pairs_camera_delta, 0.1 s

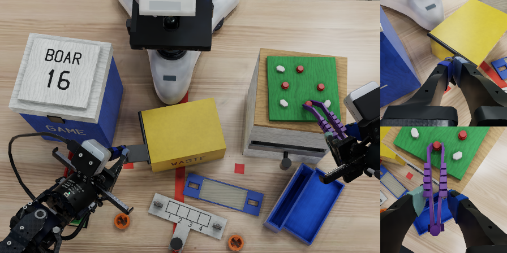R 222 12 709, -30 -26 92, 88 -44 17, 25. L -115 43 822, 56 -53 63, 79 58 -20, 0. Camera 903, 0 -33 -94

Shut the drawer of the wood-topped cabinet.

R: position x=-12 y=-6 z=-12 rotation rx=+0.6 ry=+0.4 rz=-1.0 grip=-11 | L: position x=+0 y=+0 z=+0
